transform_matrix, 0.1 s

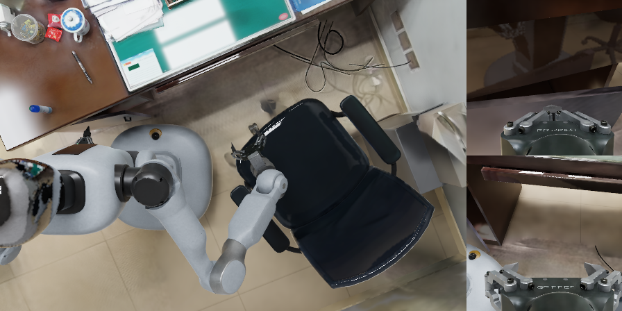R 118 -456 10, 55 32 -77, 51 -86 0, 101. L 157 224 -169, 80 6 -60, 7 -100 0, 0. Camera 132 -467 1597, -6 3 -100, -1 -100 -3
right matrix: 0.661 0.511 0.550 0.118 0.396 -0.859 0.323 -0.456 0.637 0.005 -0.771 0.010; gripper: 0.101
left matrix: 0.598 0.071 0.798 0.157 0.045 -0.997 0.055 0.224 0.800 0.003 -0.600 -0.169; gripper: 0.000

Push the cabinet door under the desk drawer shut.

right matrix: 0.664 0.517 0.540 0.080 0.402 -0.856 0.325 -0.461 0.630 0.001 -0.777 0.007; gripper: 0.102
left matrix: 0.600 0.057 0.798 0.157 0.038 -0.998 0.043 0.215 0.799 0.005 -0.601 -0.178
